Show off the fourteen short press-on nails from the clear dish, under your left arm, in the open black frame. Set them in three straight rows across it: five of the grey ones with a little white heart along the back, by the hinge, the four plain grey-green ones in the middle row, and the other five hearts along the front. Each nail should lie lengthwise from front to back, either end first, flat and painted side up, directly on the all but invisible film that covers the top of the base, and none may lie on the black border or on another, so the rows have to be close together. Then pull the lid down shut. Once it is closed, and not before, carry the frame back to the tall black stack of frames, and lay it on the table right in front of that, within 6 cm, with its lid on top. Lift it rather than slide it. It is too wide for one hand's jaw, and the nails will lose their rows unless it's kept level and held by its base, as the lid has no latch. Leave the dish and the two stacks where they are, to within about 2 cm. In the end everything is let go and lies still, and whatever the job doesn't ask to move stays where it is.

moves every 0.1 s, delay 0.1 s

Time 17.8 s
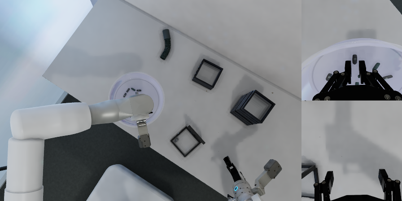C583 R576765225509592537563523426073e583710121 L491786275499600500401499483013e425679257

L500508499
L498506500
L495506499
L495505499500501500495
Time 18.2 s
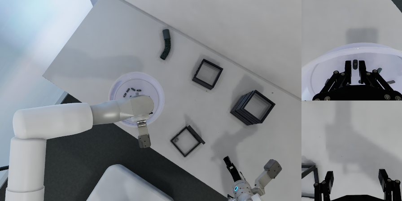C583 R576765225509592537563523426073e583710121 L491788275499600500401499483012e425681257

L496504499500500500495
L497504499
L498503499
L498503499
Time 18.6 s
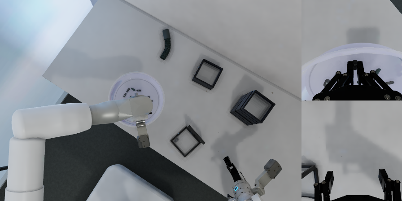C583 R576765225509592537563523426073e583710121 L490789275500600500401500483006e425681257

L498503499
L498497499
L498491499
L501477498500509501500
L506467497500517500500
L518460490501519499500
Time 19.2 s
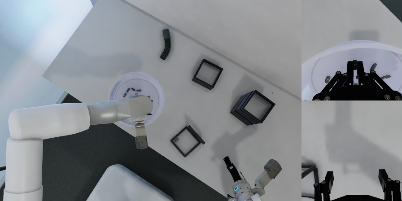C583 R576765225509592537563523426073e583710121 L490783274499600499400499492006e424678257

L526457482501520500500
L531468478501518500500
L531482479501514499500
L529489478500513500500
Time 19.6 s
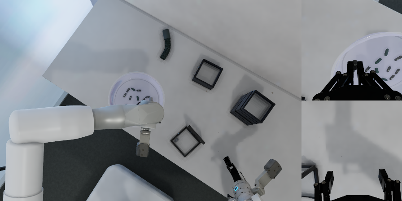C583 R576765225509592537563523426073e583710121 L500770267499600500401499517006e429671255

L519492487500509500500e520487493
L520497486501509500500e523489492
L524501485502511500500
L530502478500513500500
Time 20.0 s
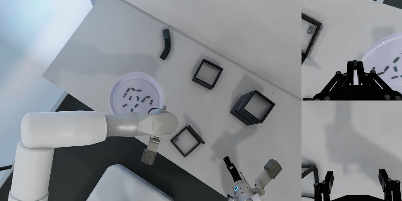C583 R576765225509592537563523426073e583710121 L509767260499600500405499531006e437668253

L519502485500508500500
L519506486500509500500
L524511482500512500500e527504490
L528514477500513500500e530507488
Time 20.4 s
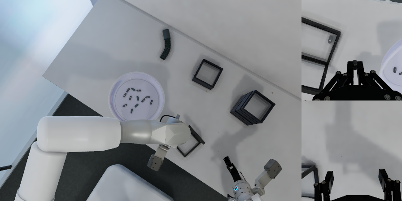C583 R576765225509592537563523426073e583710121 L518769254500600500411500545006e446670250

L517510487501508501500
L512512490500508500500
L511514492500510500500
L509516490500509500500
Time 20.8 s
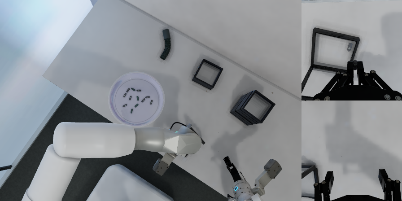C583 R576765225509592537563523426073e583710121 L525774249500600501418499557006e454673247

L507513493500507500500
L505510494500506501500
L504506497500503500500e501513501
L502506497500505500500e498514503
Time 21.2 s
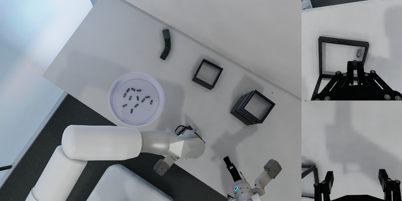C583 R576765225509592537563523426073e583710121 L528778247499600501423499564006e458676246

L501507498499506500500
L501508499499507500500
L502508499500508500500
L501508498500508500500
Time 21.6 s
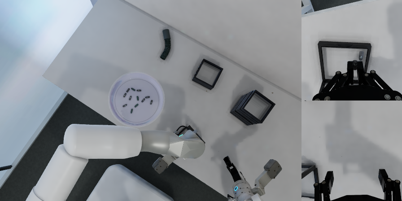C583 R576765225509592537563523426073e583710121 L529781246500600500430499571006e457681246

L500506497500505500500e498511502
L499503499e497509502
L500501498
hold
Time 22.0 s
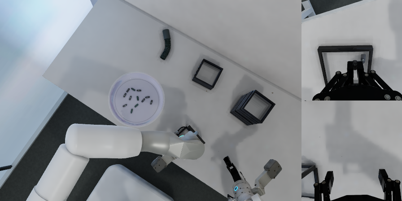C583 R576765225509592537563523426073e583710121 L529783246500600501434499575006e457683247

hold
L499503500
L499507500
L500507499
L500505500
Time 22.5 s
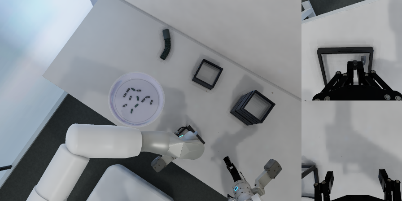C583 R576765225509592537563523426073e583710121 L529784246500600501434499575006e457684247

L500503500500500500506e498508501
L500502499500500500506e498507501
hold
hold
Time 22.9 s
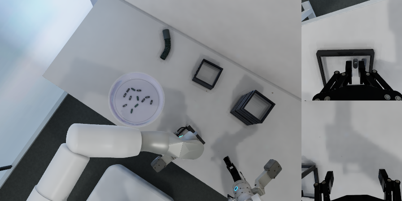C583 R576765225509592537563523426073e583710121 L529785246500600500434499575011e457686247

hold
hold
L499494501
L499488502
L494478510500496500505
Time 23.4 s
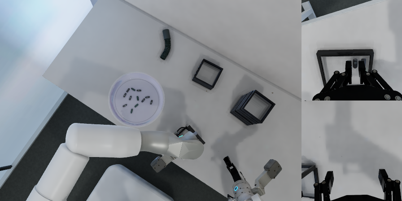C583 R576765225509592537563523426073e583710121 L528784246499600500434499575011e456685247

L489473516500491500505
L485476525501490499500
L482482527501492499500
L482487525500493500500
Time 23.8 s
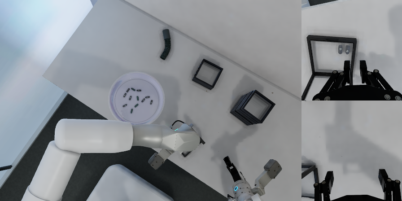C583 R576765225509592537563523426073e583710121 L524775252500600500426500567016e450680250

L482490527500493500500
L480492530501492500500
L481494528501493501500e488488503
L482497527500493500500e490489502
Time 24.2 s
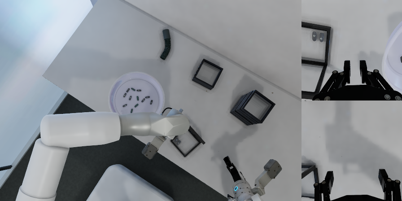C583 R576765225509592537563523426073e583710121 L516772263500600500419500559016e443677253

L481498532501492500500
L481499530500492500500
L482503528500493500500
L482507530500492500500
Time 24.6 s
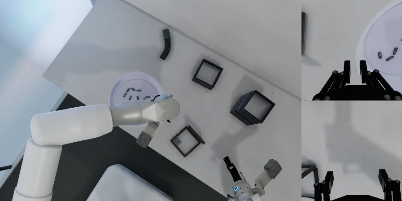C583 R576765225509592537563523426073e583710121 L509771274500600500414499551016e439676254

L483509527500493500500
L487514520500493500500
L491517513500494500500
L493517509500495500500
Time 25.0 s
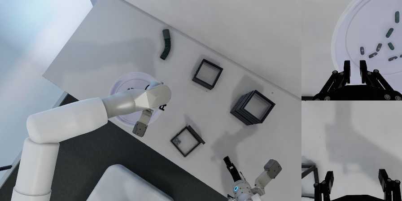C583 R576765225509592537563523426073e583710121 L503776283500600500409500542016e436678255

L494513508500496500500
L495510507500497500500
L497506504
L499506502500497500500
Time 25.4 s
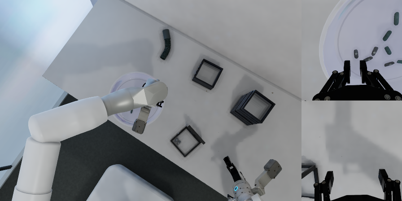C583 R576765225509592537563523426073e583710121 L501780286500600500407500537016e436682255

L499507502500496500500
L499508501500496501500
L500508500500496501500
L500508499500496500500
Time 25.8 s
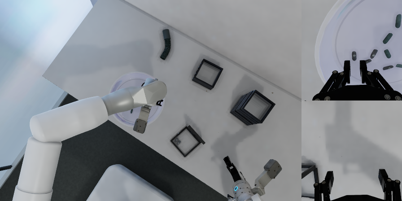C583 R576765225509592537563523426073e583710121 L501783287499600500405499532016e436683255

L499506500
L499503499
hold
hold
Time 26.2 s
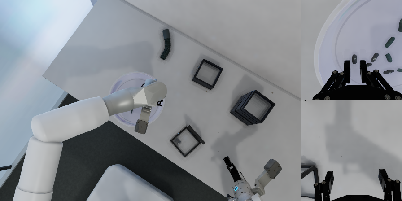C583 R576765225509592537563523426073e583710121 L501785287499600500404499529016e437684255

hold
L501506501
L502511502
L501511501
L501508499
L499506499
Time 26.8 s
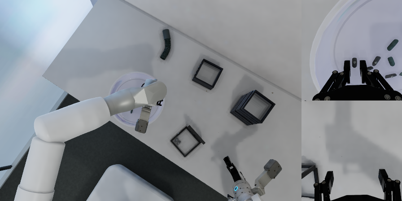C583 R576765225509592537563523426073e583710121 L501788287500600500404499529016e438686255

L497506499
L497506499500500500491
L497506498500499501491
L498505497
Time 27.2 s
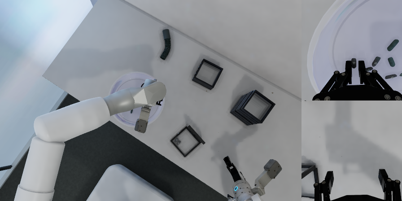C583 R576765225509592537563523426073e583710121 L501789288500600501404500529009e438686255

L498504497
L498504496
L499504496
L499498496499501501508
L499492496
L501478493500505500500
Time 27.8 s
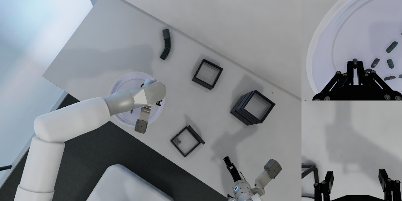C583 R576765225509592537563523426073e583710121 L500788287499600500404499529006e437686255

L504468491500509500500
L512464477500511499500
L518464464500511499500
L519474462500510500500
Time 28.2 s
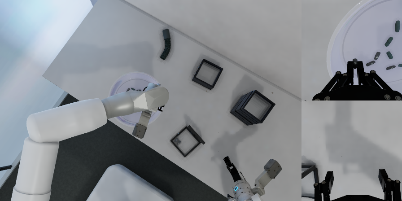C583 R576765225509592537563523426073e583710121 L503777280499600500408499540006e436679255

L519485467501508500500
L519491467501508500500
L513494478500505500500
L514497479500505500500
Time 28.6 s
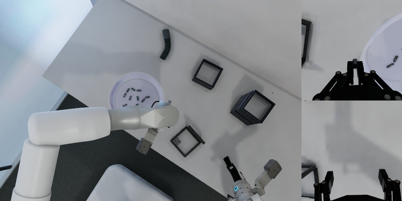C583 R576765225509592537563523426073e583710121 L509771267499600500413499549006e438674254

L518499474500506500500e518492493
L523499467500508500500e523491491
L515499480501506500500
L516504481500506500500
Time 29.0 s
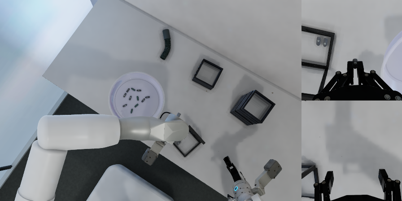C583 R576765225509592537563523426073e583710121 L516771257499600500417499556006e445672251

L521507477500506500500
L525509471500507500500
L518506480500505499500
L514508486500505499500
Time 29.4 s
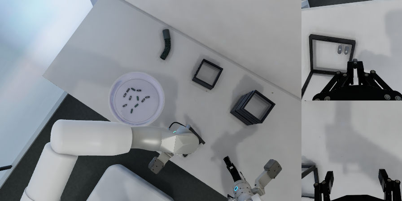C583 R576765225509592537563523426073e583710121 L523774248499600500422499563006e452674249

L514511490500505500500
L513512489500506500500
L511510491500505500500
L509508493500503500500
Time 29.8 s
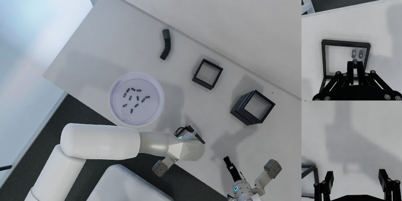C583 R576765225509592537563523426073e583710121 L528778245500600501427499568006e457677246

L506505496
L503505498500503500500e501511500
L503506499500504500500e501513501
L503507498499504500500
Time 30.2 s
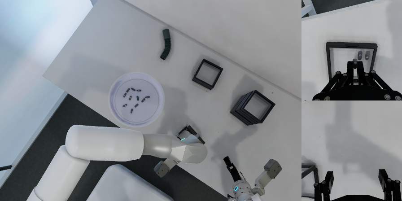C583 R576765225509592537563523426073e583710121 L530780243500600501430499571006e459680246

L503506499500504500500
L504507498500504500500
L503505498
L501502499e499508501
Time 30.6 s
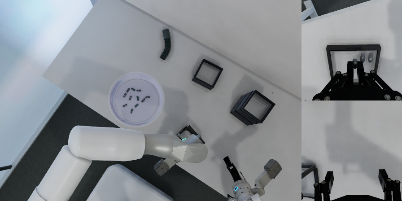C583 R576765225509592537563523426073e583710121 L531783243500600501433499575006e459683245

Le498506501
hold
hold
hold
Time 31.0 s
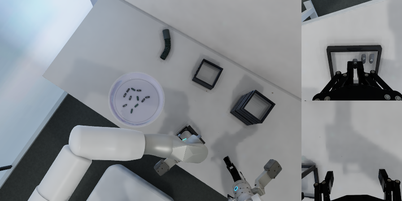C583 R576765225509592537563523426073e583710121 L531783243500600501434499575006e459685245

L501504501
L502507501
L502507500
L501505499
L500503499500501500514
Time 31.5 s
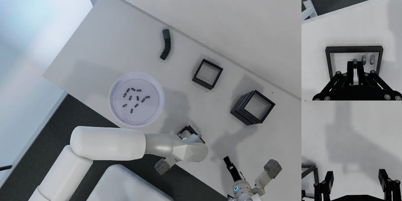C583 R576765225509592537563523426073e583710121 L532785244500600501434499575006e460686245

L500502499500501500506e499506501
Le499506501
hold
hold
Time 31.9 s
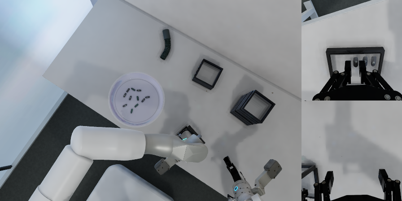C583 R576765225509592537563523426073e583710121 L532785243500600500434500575013e460687245

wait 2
L499494501
L499488502
L496483506500492500500
L492481510500484500500
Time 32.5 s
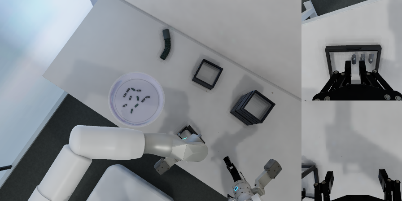C583 R576765225509592537563523426073e583710121 L531783244499600500432499574013e458686246

L490483514500481500500
L489486515500481499500
L487489516501482499500
L486490517500482500500e488485505
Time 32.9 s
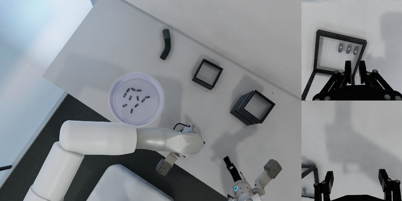C583 R576765225509592537563523426073e583710121 L527777249500600500415499552013e453682249

L486491517500482500500e490483503
L486492521501482500500
L486494519500481500500
L485495518500481500500
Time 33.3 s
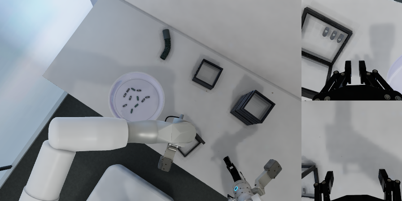C583 R576765225509592537563523426073e583710121 L521774256500600500404500527013e448677251

L485496518500482500500e491487502
L485496518500482501500e492486501
L485495521502482501500
L485497520501481500500
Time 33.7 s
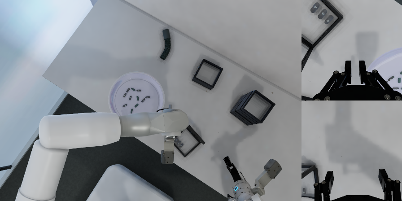C583 R576765225509592537563523426073e583710121 L516772263499600500400499500013e444674252

L484498519500481500500
L485498518500481500500e492492501
L485498519500481500500e493492500
L485498522501482500500
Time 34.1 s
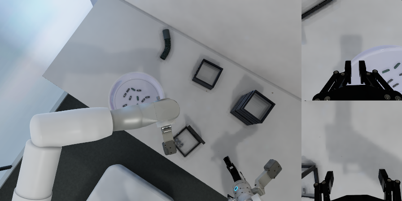C583 R576765225509592537563523426073e583710121 L510771270499600499404499472013e439673253

L486499520501481500500
L486500519500481500500
L486501519500481500500
L485502520500481500500
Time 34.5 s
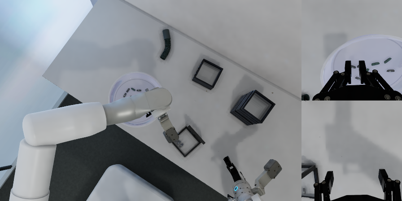C583 R576765225509592537563523426073e583710121 L504771278499600500415499447013e435672254

L486503519500481500500
L486503519500481500500
L486504518500481500500
L486505518500481500500
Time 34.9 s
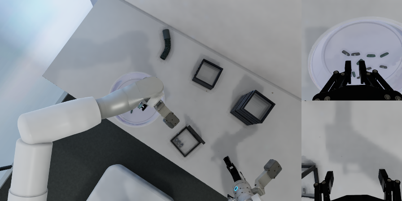C583 R576765225509592537563523426073e583710121 L498772286499600499433499425013e432674255

L487506518500481500500
L487507518500481499500
L488510517500482499500
L488512516500482500500
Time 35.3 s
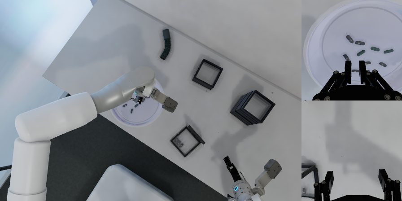C583 R576765225509592537563523426073e583710121 L493774293500600499457499410013e430677256

L494508509500489500500
L496509506500491500500
L496511505500489500500
L496512505500489500500
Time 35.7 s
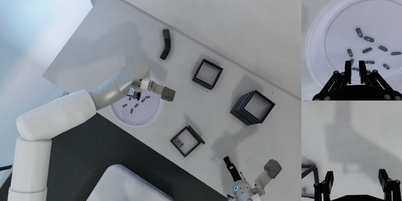C583 R576765225509592537563523426073e583710121 L490778297500600499474499403013e430681256

L498508504500493500500
L499506502500494500500
L500507501500493500500
L500508500500493500500
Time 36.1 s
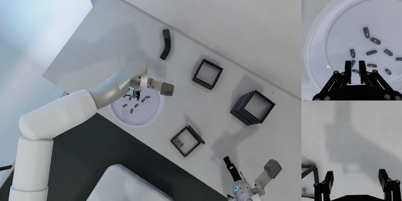C583 R576765225509592537563523426073e583710121 L489782299500600499485499401013e430684256

L501508500500493500500
L501507500500493500500
L502505500500496500500
L502502499
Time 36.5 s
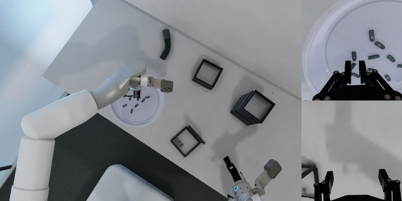C583 R576765225509592537563523426073e583710121 L488784299499600499495499400013e430686256

L502500499
L502500499
L502500499
L502500499
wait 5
L501506500500498500500
L502511501500496500500
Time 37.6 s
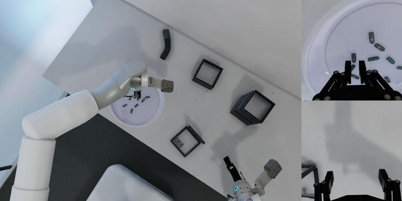C583 R576765225509592537563523426073e583710121 L489785299500600499496499400013e431687256

L501511501
L500507501
L498506499
L497506498
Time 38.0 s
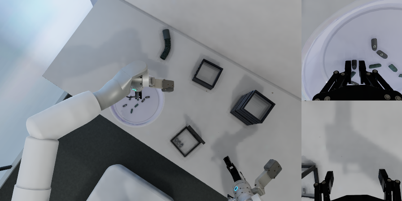C583 R576765225509592537563523426073e583710121 L489788299500600499499499400012e432689256

L496506497500500500495
L496505497500500500495
L496505498
L496504500
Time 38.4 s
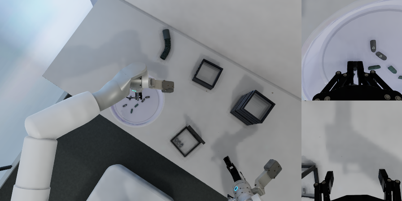C583 R576765225509592537563523426073e583710121 L490789298501600500499500400006e431690256

L496504500
L496504499
L496498499
L497492498
L500484496499508501500
L504479495500516500508
